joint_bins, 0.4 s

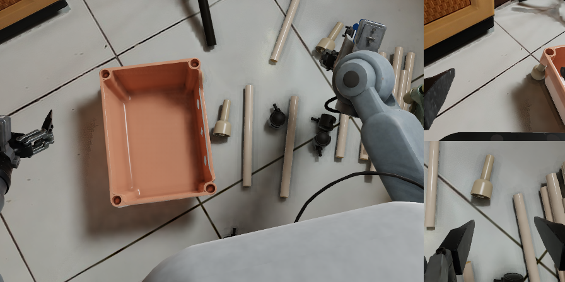R joints -69 70 21 97 68 -41 58, 429 -328 136, 39 -23 -89, -49 -87 1, 64. L joints 92 -63 -45 -108 -16 24 24, 430 321 253, 79 -24 -57, -30 -95 -2, 101. Camera 108 32 1209, 19 -4 -98, -21 -98 0

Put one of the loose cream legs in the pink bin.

189 149 128 44 155 151 150 160 128 128 128 128 128 128 128 255
